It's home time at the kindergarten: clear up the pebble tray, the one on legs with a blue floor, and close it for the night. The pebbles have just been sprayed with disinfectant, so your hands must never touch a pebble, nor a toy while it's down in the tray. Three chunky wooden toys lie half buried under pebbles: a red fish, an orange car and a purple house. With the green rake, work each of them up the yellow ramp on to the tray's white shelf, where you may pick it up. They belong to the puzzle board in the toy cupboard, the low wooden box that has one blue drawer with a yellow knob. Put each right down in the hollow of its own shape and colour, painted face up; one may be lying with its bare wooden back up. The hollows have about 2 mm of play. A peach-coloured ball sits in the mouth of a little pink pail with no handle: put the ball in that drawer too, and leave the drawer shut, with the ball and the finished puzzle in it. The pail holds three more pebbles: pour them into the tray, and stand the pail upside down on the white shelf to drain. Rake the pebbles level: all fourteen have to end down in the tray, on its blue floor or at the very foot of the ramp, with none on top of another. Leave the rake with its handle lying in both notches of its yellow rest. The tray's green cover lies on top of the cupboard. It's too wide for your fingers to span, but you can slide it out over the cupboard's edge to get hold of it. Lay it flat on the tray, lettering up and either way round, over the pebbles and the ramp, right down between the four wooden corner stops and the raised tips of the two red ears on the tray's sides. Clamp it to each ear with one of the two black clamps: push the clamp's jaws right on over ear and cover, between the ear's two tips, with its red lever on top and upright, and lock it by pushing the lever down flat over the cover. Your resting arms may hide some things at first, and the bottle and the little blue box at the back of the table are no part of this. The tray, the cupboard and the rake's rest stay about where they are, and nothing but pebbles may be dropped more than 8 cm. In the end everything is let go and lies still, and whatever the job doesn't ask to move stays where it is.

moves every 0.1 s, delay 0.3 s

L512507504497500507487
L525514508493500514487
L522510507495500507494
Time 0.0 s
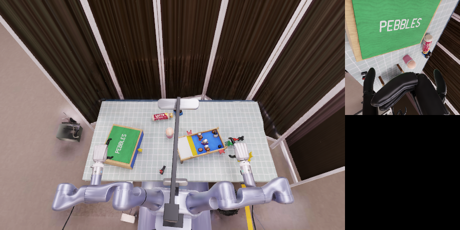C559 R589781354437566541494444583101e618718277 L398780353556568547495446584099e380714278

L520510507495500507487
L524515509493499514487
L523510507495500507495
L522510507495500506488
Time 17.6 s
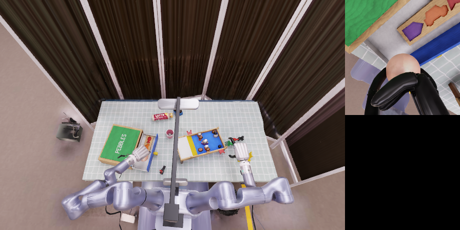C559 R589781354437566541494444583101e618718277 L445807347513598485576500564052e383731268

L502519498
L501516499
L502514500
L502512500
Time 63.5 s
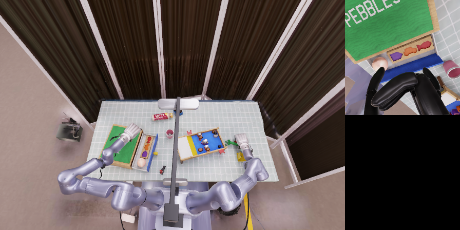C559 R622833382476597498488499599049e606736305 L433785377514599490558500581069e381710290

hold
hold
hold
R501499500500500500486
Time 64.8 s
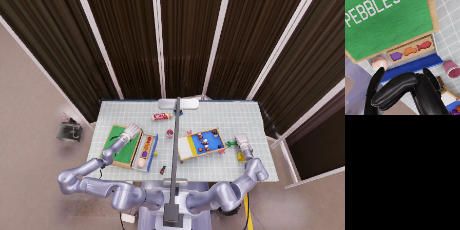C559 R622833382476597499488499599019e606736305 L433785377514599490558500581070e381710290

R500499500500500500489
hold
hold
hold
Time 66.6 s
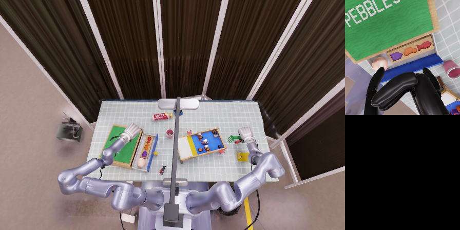C559 R620805382477597493488504599015e609706303 L433785377514599490558500581070e381710290

R469461505490494496490
R467471501493492497490
R464483497496491499490
R464490496498492501490
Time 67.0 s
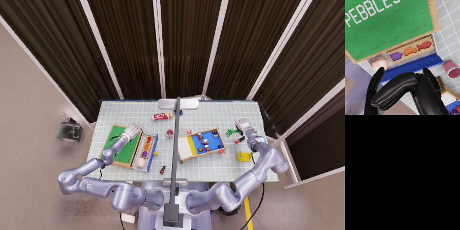C559 R611785385483595476482521596015e603688303 L433785377514599490558500581070e381710290

R473496496499494500490
R473499496501494501490
R469501494502492501490
R467501495502491501490
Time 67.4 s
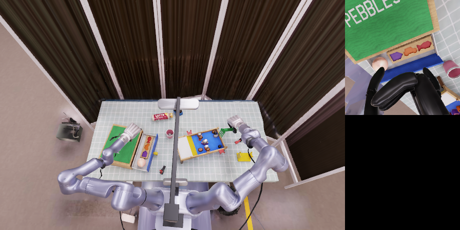C559 R597779384486594469472527592015e599681303 L433785377514599490558500581070e381710290

R467502495502492502490
R465505494503492503490
R463507493503492503490
R477505496502495502490
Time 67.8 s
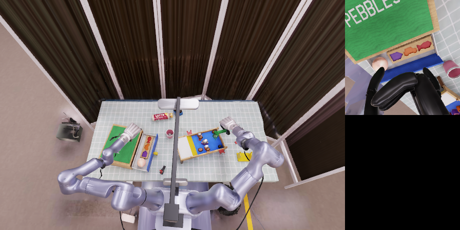C559 R585780382488594469462525589015e593677306 L433785377514599490558500581070e381710290

R477505496502495502490
R471507494502493502490
R462509491502492504490
R476505495502495503490
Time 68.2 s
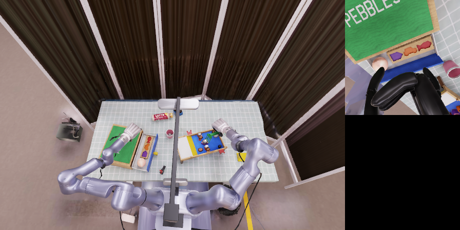C559 R573781380489595472453520586015e588675310 L433785377514599490558500581070e381710290

R477506495502495502490
R471507494503493502490
R462509491502492503490
R476506494501495502490
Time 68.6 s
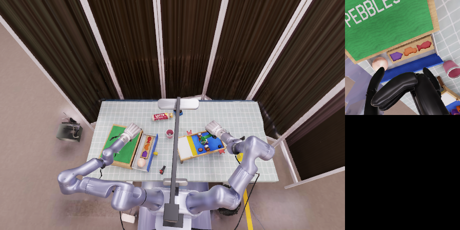C559 R562784377488596474445516582015e586677313 L433785377514599490558500581070e381710290

R476506494501495503490
R470507494503493503490
R463509491503491503490
R475506494501495502490
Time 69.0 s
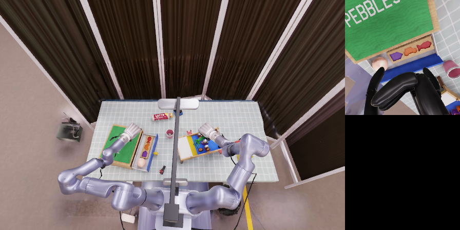C559 R551786375488596476438512577015e583679317 L433785377514599490558500581070e381710290

R476506494501495502490
R470507494503493503490
R465508491502492504490
R475506494501494502490
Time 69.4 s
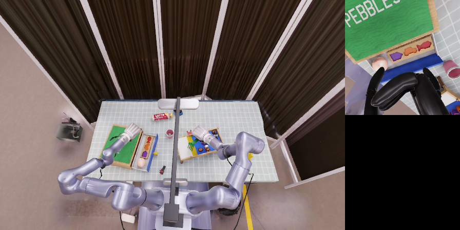C559 R540789373488597478431508572015e581683321 L433785377514599490558500581070e381710290

R479504495501495502490
R480504496502496502490
R482504496502496502490
R485503496501497501490
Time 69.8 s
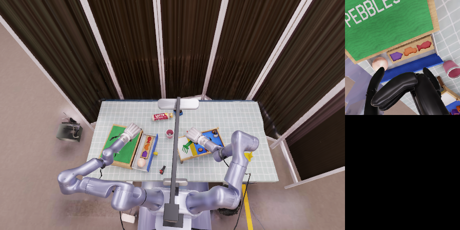C559 R530792370487597479424503565015e578688325 L433785377514599490558500581070e381710290

R487502497501497501490
R489502498
R491502498501498501490
R491501499501498501490
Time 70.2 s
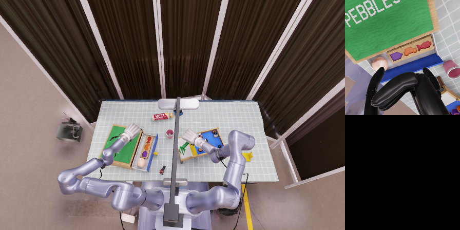C559 R524793369486597481421501562015e576691328 L433785377514599490558500581070e381710290

R491501499501498501490
R491501499501497501490
R494501499
R497500500
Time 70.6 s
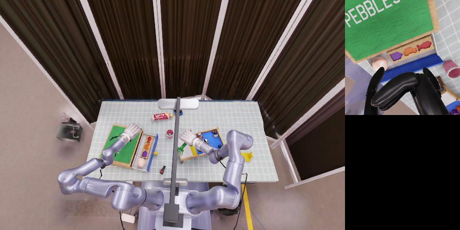C559 R521794368485597481420500560015e575692329 L433785377514599490558500581070e381710290

hold
hold
hold
R511501491502503503490
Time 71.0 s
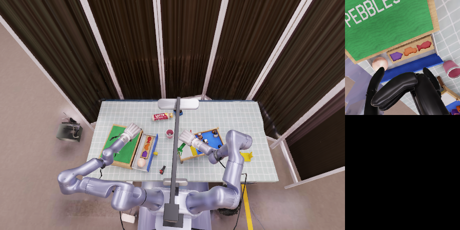C559 R519794368485597482419499558015e575694329 L433785377514599490558500581070e381710290

R523502482503506506490
R531505477503509507490
R521502486502506505490
R520503485502506505490
R525502482504507506490
R531506476503509507490
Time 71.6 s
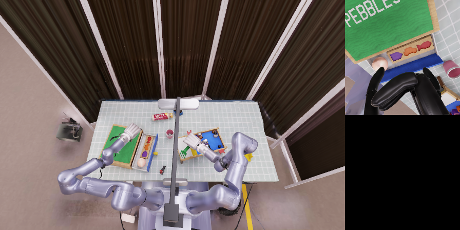C559 R527795362478597488424490564015e584700327 L433785377514599490558500581070e381710290

R518504486502505504490
R517508486500507503490
R521510483502509503490
R525514480500510503490
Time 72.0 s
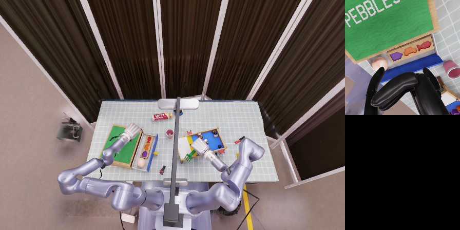C559 R536796355470595495431482570015e594710323 L433785377514598490558500581070e381710290

R522516481499511502490
R522520481499513500490
R518520482498511500490
R516522483497512499490
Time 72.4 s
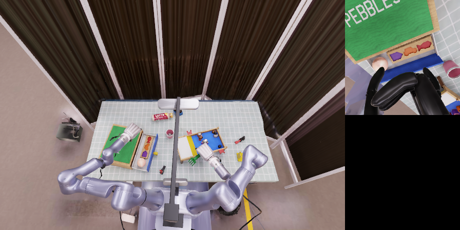C559 R545800349466594500440478577015e600720317 L433785377514598490558500581070e381710290

R518525484497513497490
R515524485497512498490
R513525487497511498490
R513528487497511498490
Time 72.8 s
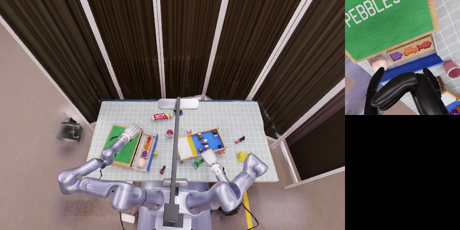C559 R552808342469595504453481586015e603733309 L433785377514598490558500581070e381710290

R509522490498508499490
R504521494499504500490
R502521498500502500490
R502521498
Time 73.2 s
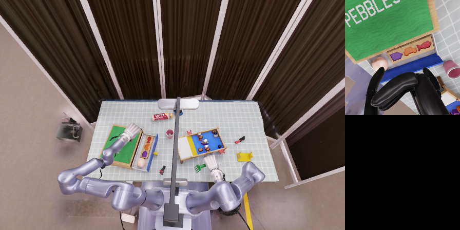C559 R558818337472596504466486593015e603744303 L433785377514598490558500581070e381710290

R500513498
R500510499
R499510499
R499510499
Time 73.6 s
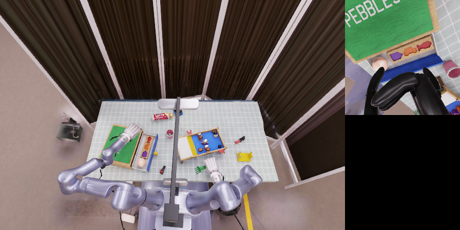C559 R559826336473596505469486594015e601749300 L433785377514598490558500581070e381710290

R499509499
R500508500
R500508500
R500508499
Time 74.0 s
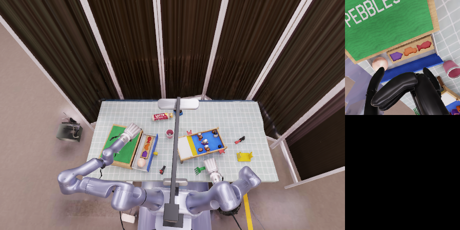C559 R559830336473596505469486594015e600751299 L433785377514598490558500581070e381710290

R500507499
R499504499
hold
R500500499500501500534
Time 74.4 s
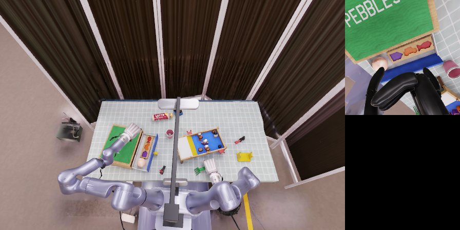C559 R559832336473596505469486594015e599753298 L433785377514598490558500581070e381710290

R500500500500501500534
R500500500500501500522
R500500500500500500506
hold
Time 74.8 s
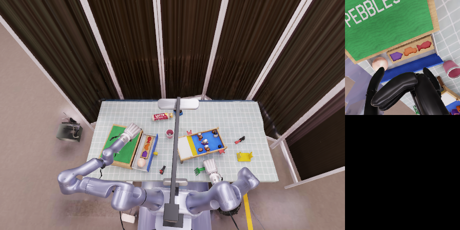C559 R559833336472596505469486594027e599753298 L433785377514598490558500581070e381710290

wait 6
R501500499493499502500
R501499500486498505500
R503497502484497506500
R504497503484497505500
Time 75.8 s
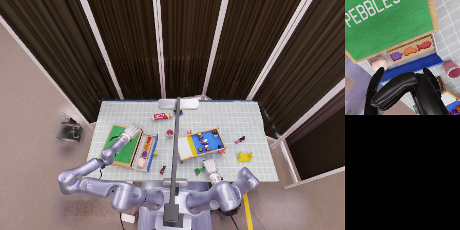C559 R559833336472596503469488594038e599751299 L433785377514598490558500581070e381710290

R504497502484497505500
R503496503484497505500
R504497503484496505500
R503497503484496505500
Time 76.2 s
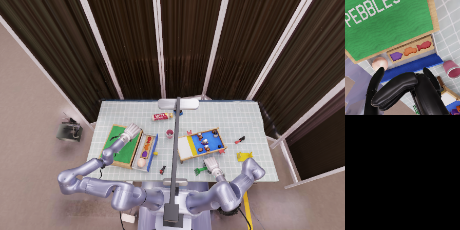C559 R559833335462590480467507594038e603737308 L433785377514598490558500581070e381710290

R504498503491497502500
R502498503
R500500500500499500460
R499500500500499500460
